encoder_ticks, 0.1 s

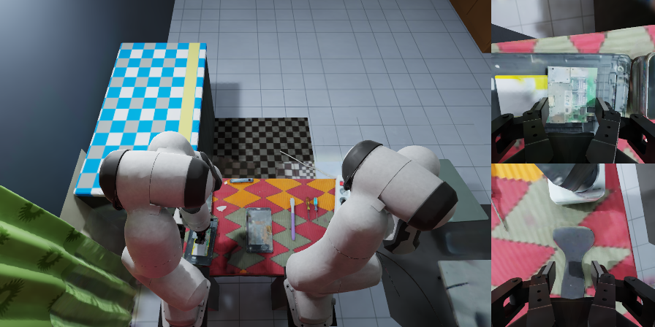R joints 2 13 -54 -159 -141 197 63, 177 -376 42, 0 0 -100, -28 -96 0, 42. L joints -34 12 29 -161 149 191 77, 197 172 25, -1 0 -100, 99 -12 -1, 53. Camera -118 20 1156, 49 -2 -87, -1 -100 1
2076,2199,1432,241,443,4290,2764,42,1663,2181,2373,220,3745,4219,2923,53

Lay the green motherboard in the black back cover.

2076,2199,1432,241,443,4290,2764,42,1662,2177,2374,219,3745,4222,2922,39
